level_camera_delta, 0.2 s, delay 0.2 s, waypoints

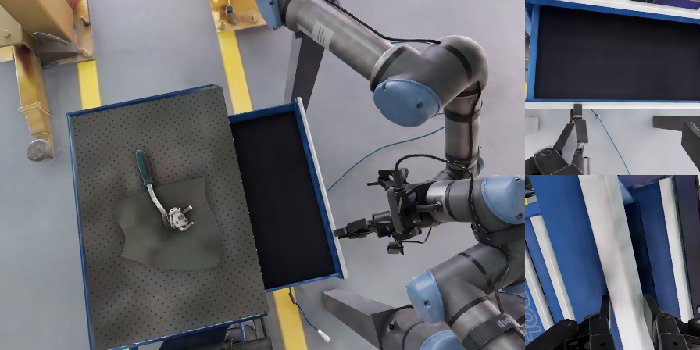R 236 1133 82, -96 19 -21, -23 -96 17, 31. L 257 820 129, -43 90 11, -21 -22 95, 88. Camera 995, 0 97 23, 100 0 0

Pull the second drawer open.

R529500508499500499498 L500501499499499501500
